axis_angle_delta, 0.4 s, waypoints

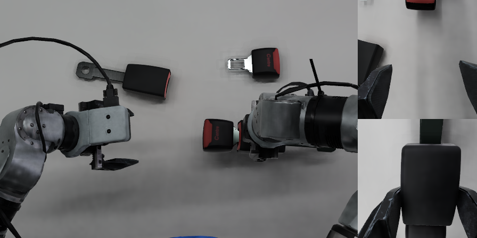R 232 -129 57, 1 2 -100, -99 15 -1, 50. L 245 70 96, -2 -71 -70, -100 2 0, 67. Camera 88 10 964, 20 -2 -98, -10 -100 0

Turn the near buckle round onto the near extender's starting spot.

right position: -0.1 -0.6 -1.5; rotation: -0.21 0.13 0.97 5.6; gripper: 3.4
left position: 0.0 0.0 0.0; rotation: -0.27 -0.27 -0.93 0.1; gripper: 6.8
